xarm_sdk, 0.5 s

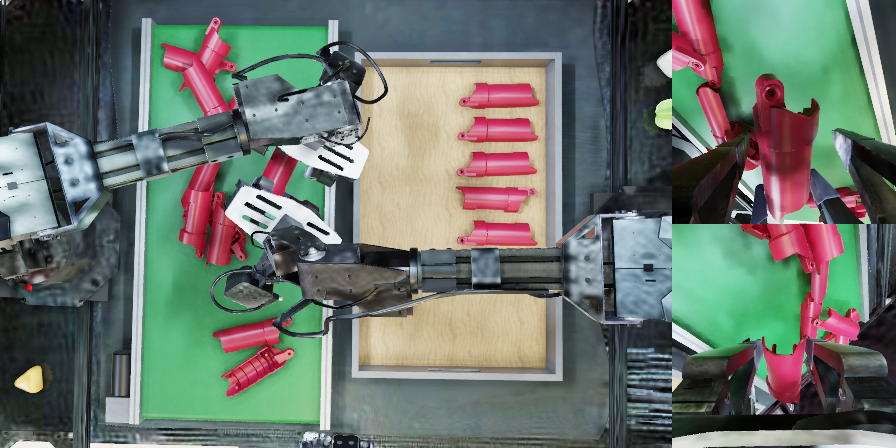R 73 109 149, 44 36 -83, 41 74 54, 37. L 119 87 139, -9 33 -94, -41 -87 -27, 57. Camera 10 -1 885, 3 3 -100, 2 -100 -3
right.set_servo_cartesian([73.0, 109.0, 148.8, 147.0, 10.3, 144.5])
right.set_gripper_position(484)
left.set_servo_cartesian([118.5, 87.0, 139.1, -164.1, 12.2, -21.5])
left.set_gripper_position(751)

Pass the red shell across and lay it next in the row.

right.set_servo_cartesian([52.4, 89.5, 131.9, 151.4, 7.5, 139.1])
right.set_gripper_position(4)
left.set_servo_cartesian([145.5, 82.7, 168.5, -164.6, 9.2, -16.0])
left.set_gripper_position(838)
